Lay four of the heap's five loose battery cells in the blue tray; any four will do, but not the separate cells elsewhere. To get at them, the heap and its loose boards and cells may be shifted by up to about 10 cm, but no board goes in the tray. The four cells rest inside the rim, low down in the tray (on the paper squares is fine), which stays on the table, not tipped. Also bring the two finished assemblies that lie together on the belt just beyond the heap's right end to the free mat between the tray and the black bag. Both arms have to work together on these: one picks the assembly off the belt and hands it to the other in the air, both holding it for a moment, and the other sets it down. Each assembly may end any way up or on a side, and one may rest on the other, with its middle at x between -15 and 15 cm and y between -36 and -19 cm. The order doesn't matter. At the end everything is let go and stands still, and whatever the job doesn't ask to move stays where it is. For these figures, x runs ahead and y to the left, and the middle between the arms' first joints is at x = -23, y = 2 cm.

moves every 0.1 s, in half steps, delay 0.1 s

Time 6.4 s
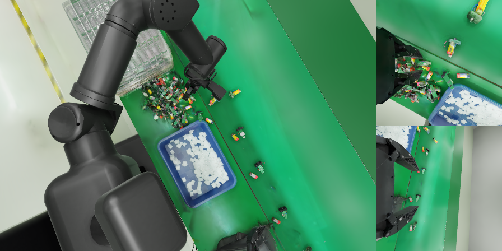C586 R579705170564559550562500421108e465693126 L499759305478596481446472420043e475624327

L502502505500500500460
L501498503500500500466
L503498503501500498466
L509490510500500500466
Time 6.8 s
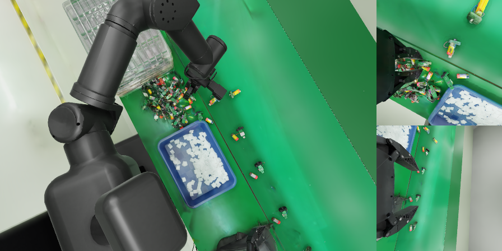C586 R579705170564559550562500421108e465693126 L499759306479596481446473420035e475624327

L511480515
L531480537
L542482553
L550494560
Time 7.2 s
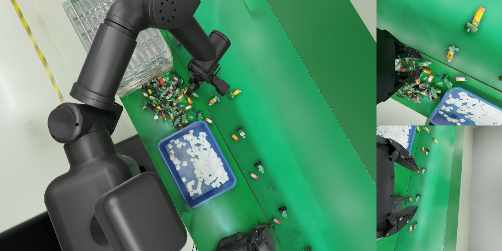C586 R579705170564559550562500421108e465693126 L504755312478596481446471421035e477623326

L548504559
L531516542
L516520525
L505518508
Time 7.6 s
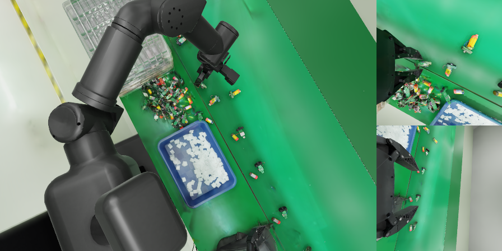C586 R579705170564559550562500421108e465693126 L512757321478596481446472420035e480625324

L501514503
L499506497
hold
hold
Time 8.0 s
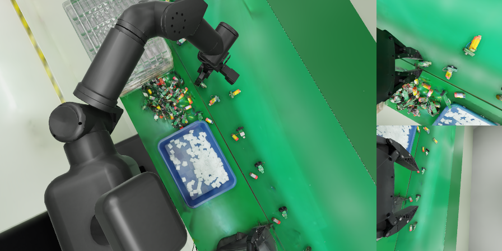C586 R579705170564559550562500421108e465693126 L512759322478596481446472420035e481627324

hold
L501496498500500500514
L501492498500500500511
L501470498501500498509
L497452497503502499500
L485450473508512490500
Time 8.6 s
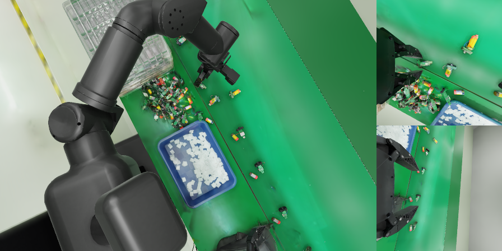C586 R579705170564559550562500421108e465693126 L511753321478596482445473421044e478622325

L475454448512524481500
L455472416513534477500
L451492404517540472500
L452500417510532480500
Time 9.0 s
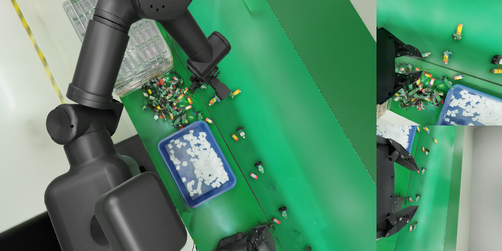C586 R579705170564559550562500421108e465693126 L506748307495600498425495434044e472614328

L463500445504520489500
L484500479502508494500
L492500493
hold
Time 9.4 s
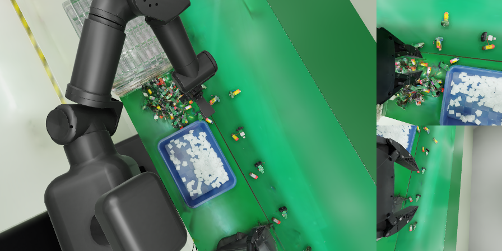C586 R579705170564559550562500421108e465693126 L501748300500600500420500441044e470614329

hold
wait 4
L499520504500502500482
L496538505500504500482
L490548505499504502487
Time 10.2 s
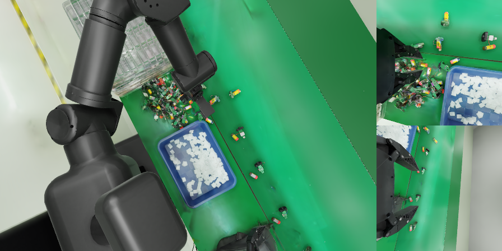C586 R579705170564559550562500421108e465693126 L501752301501600500419500442032e470616329

L492548503499504502495
L495538502
L496528499
L501518498
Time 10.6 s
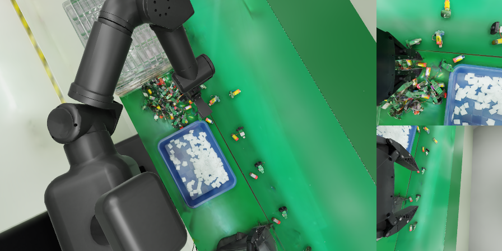C586 R579705170564559550562500421108e465693126 L500760302499600500418499443028e473621328

L503512499
L503506499
L503502497
L503500497
